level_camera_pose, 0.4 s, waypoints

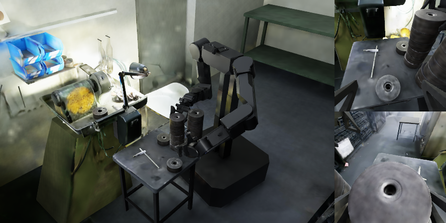R 65 1103 1529, -47 41 -78, -86 -1 51, 100. L 85 1111 1283, -54 42 73, 80 0 59, 100. Camera 1332, 0 56 83, 100 0 0
R516776632453541422414499551100 L521778571446542573580500559100

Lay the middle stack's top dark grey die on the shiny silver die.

R516776631453541422414500552100 L522778571446542573580500560100
